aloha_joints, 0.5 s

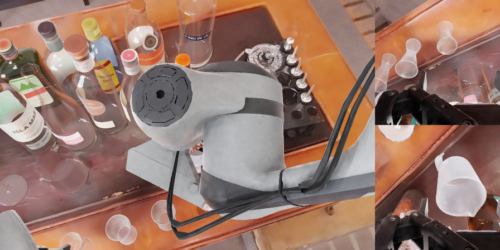R joints 26 15 23 -125 -30 133 113, 399 -90 121, 19 -18 -96, 70 72 1, 87. L joints -10 -40 -45 -167 -41 147 9, 273 207 190, 26 -14 -96, 48 88 0, 87. Camera 153 -3 761, 40 -12 -91, -29 -96 0
[-0.181, -0.700, -0.788, -2.912, -0.720, 2.563, 0.149, 1.00, 0.458, 0.263, 0.403, -2.177, -0.522, 2.327, 1.980, 1.00]

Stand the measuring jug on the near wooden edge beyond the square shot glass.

[-0.181, -0.700, -0.788, -2.912, -0.720, 2.563, 0.149, 1.00, 0.474, 0.291, 0.384, -2.148, -0.569, 2.299, 2.018, 1.00]
